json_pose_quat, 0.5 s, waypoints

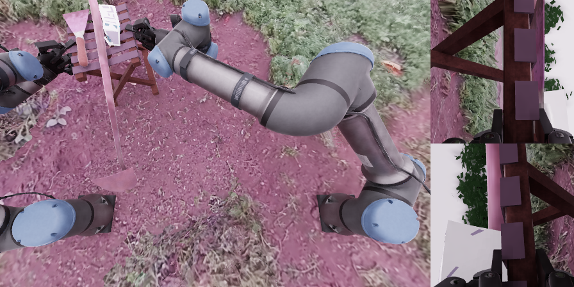R 638 305 242, 34 94 0, 0 0 -100, 27. L 577 500 238, 74 -68 0, 0 0 100, 27. Camera 74 3 750, 27 0 -96, 0 -100 0
{"right": {"position": [0.638, 0.305, 0.242], "rotation": [0.695, -0.697, 0.123, -0.123], "gripper": 0.027}, "left": {"position": [0.577, 0.500, 0.238], "rotation": [0.645, 0.649, 0.284, 0.285], "gripper": 0.027}}

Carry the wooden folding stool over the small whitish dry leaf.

{"right": {"position": [0.644, 0.307, 0.227], "rotation": [0.696, -0.696, 0.125, -0.126], "gripper": 0.000}, "left": {"position": [0.580, 0.507, 0.225], "rotation": [0.644, 0.648, 0.285, 0.289], "gripper": 0.000}}
